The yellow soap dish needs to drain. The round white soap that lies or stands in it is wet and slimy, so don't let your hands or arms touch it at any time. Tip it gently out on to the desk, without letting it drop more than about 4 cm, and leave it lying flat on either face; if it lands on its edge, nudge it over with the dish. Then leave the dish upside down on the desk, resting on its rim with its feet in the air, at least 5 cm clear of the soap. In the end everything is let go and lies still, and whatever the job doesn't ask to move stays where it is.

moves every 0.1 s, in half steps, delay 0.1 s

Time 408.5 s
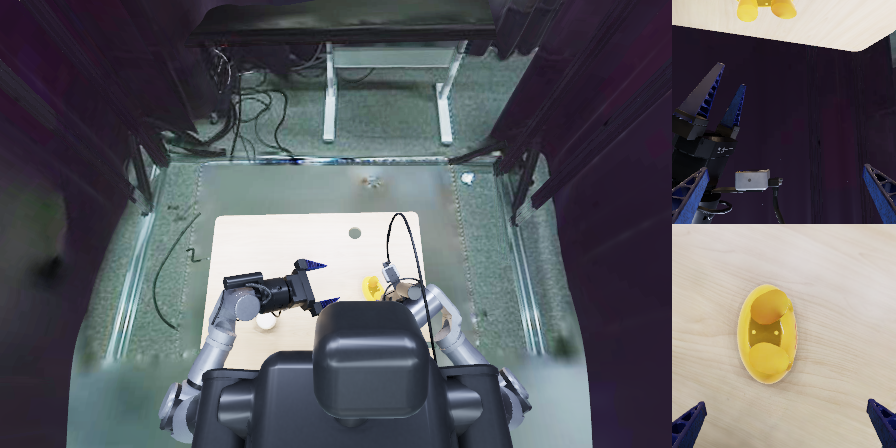C566 R543803319482591538590501543102e593743245 L497773322579554530465500594102e416741239

hold
hold
hold
hold
hold
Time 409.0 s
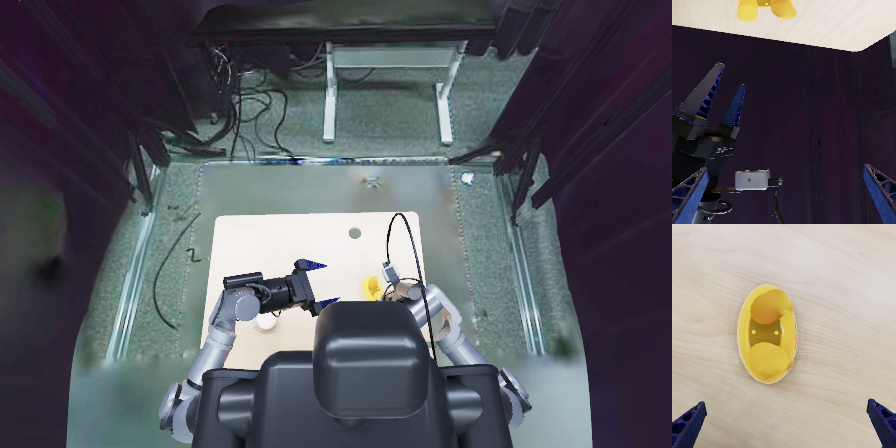C566 R543803319482591538590501543102e593743245 L497773322579554530465500594102e416741239

done
